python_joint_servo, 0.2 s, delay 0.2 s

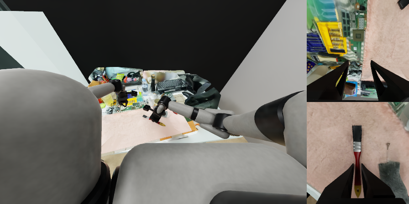R joints -28 15 -59 -97 32 72 0, 432 56 10, 14 25 -96, 87 -49 -1, 19. L joints -45 48 -51 -88 -14 37 -68, 545 290 80, 3 1 -100, -97 -23 -4, 56. Torso joints 610. Base. Camera 63 61 591, 70 0 -72, 0 -100 0
right.servo_j([-0.496, 0.270, -1.022, -1.695, 0.550, 1.261, -0.001])
right.gripper.move(0.019)
left.servo_j([-0.784, 0.845, -0.892, -1.535, -0.251, 0.649, -1.183])
left.gripper.move(0.056)
torso.move(0.610)
base.move(0.000, 0.000, 0.000)

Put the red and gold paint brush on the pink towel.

right.servo_j([-0.606, 0.463, -1.092, -1.915, 0.597, 1.244, -0.102])
right.gripper.move(0.013)
